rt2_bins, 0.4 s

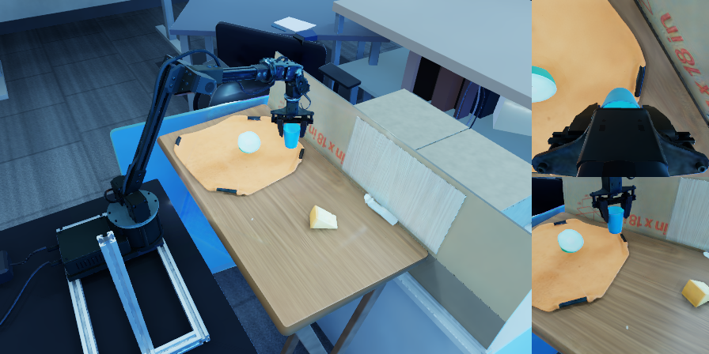R 408 75 85, 1 0 -100, 83 -55 1, 42. Camera -55 -646 670, 36 67 -65, 88 -48 0

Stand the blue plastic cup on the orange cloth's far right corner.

0 133 133 118 128 128 128 255
